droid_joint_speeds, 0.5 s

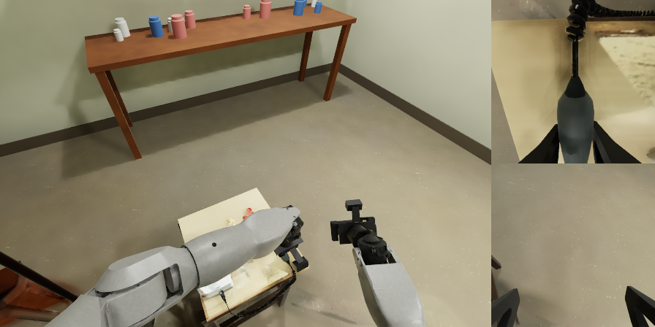R joints 7 -9 1 97 1 -39 -1, 589 -286 116, 78 -9 -62, 2 -99 16, 89. L joints 44 14 -79 -67 -45 -7 71, 529 -67 21, 0 0 -100, -45 89 0, 28. Torso joints -415. Base. Camera 159 58 859, 69 1 -72, 1 -100 0

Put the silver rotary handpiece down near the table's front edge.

[0.00, 0.00, 0.00, 0.00, 0.00, 0.00, 0.00, 0.01, -0.01, 0.02, -0.01, -0.09, 0.00, 0.01, 0.06, 0.84, 0.000, 0.000, 0.000, 0.000]
